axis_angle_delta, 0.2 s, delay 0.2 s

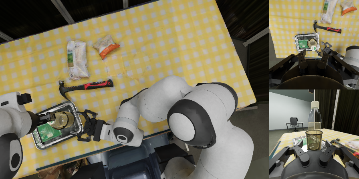R 352 182 73, 44 89 -10, 90 -44 -1, 85. L 379 228 274, 0 0 -100, 7 -100 0, 60. Camera 324 -108 973, 13 -3 -99, -24 -97 0

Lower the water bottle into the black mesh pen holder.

right position: -0.6 -1.0 0.8; rotation: 0.87 -0.45 0.20 0.3
left position: -0.1 0.0 1.1; rotation: 0.11 0.99 -0.09 0.3; gripper: 6.0
